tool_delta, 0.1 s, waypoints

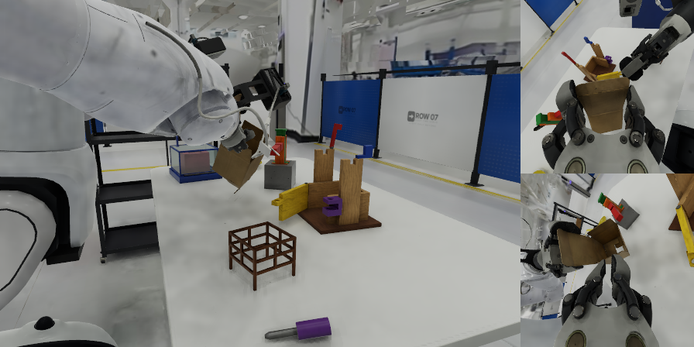R -41 90 674, 18 31 93, 47 81 -36, 10. L -56 43 743, 74 38 -56, -66 24 -71, 77. Camera 267, 0 24 97, 100 0 0

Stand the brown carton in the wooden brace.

R515499511486471485508 L504502494484506505494
